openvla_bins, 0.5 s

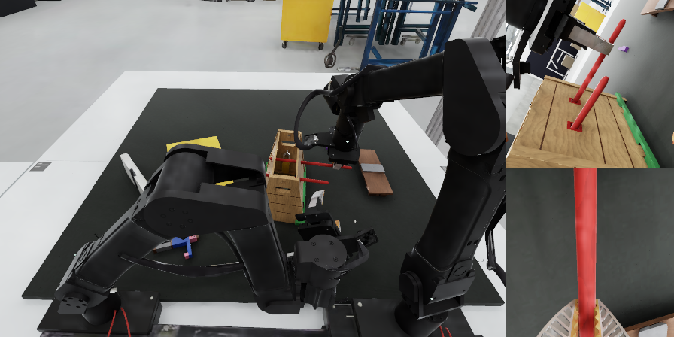R 220 -11 720, 5 57 82, 18 -81 56, 7. L 159 90 579, 29 -62 73, 49 75 44, 90. Camera 563, 0 -76 -65

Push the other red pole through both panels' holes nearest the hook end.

107 125 131 127 128 128 15 128 128 128 128 128 128 254
